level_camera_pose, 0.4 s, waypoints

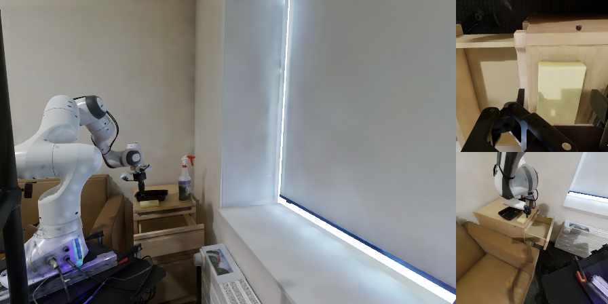R -524 473 1384, 14 99 3, -33 2 94, 82. Camera 531, 0 12 99, 100 -2 0
R369618596514599503467502594082

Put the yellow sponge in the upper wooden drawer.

R371627598513599504467501594082
